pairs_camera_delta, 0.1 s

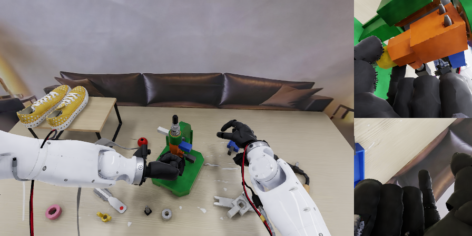R 174 57 744, -86 -12 50, -51 30 -81, 34, tips -46 -124 197, -25 -163 197, -42 -128 96, -29 -131 86, -8 -124 83. L -3 135 688, 27 -28 92, 95 20 -22, 24, tips -14 136 199, -9 163 184, -28 134 93, -16 135 89, 2 128 78. Camera 686, -1 -73 -69

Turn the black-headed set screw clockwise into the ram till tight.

R: position x=-28 y=+12 z=-18 rotation rx=+7.4 ry=-0.1 rz=-2.9 grip=+3 thumb thumb_x=+0 thumb_y=+0 thumb_z=+0 index index_x=+0 index_y=+0 index_z=+0 ring ring_x=+0 ring_y=+0 ring_z=+0 | L: position x=+0 y=+0 z=+0 rotation rx=+0.0 ry=+0.1 rz=-0.1 grip=-24 thumb thumb_x=+0 thumb_y=+0 thumb_z=+0 index index_x=+0 index_y=+0 index_z=+0
